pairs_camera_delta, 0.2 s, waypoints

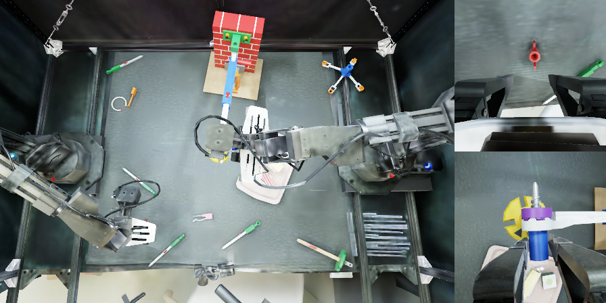R 9 -13 628, -49 -2 87, 12 -99 5, 18. L -255 232 766, -1 25 97, 100 5 -1, 44. Camera 877, 1 -23 -97

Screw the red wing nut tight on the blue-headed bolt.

R: grip=-18 | L: position x=-2 y=-4 z=+12 rotation rx=+1.0 ry=-0.8 rz=-0.7 grip=-1
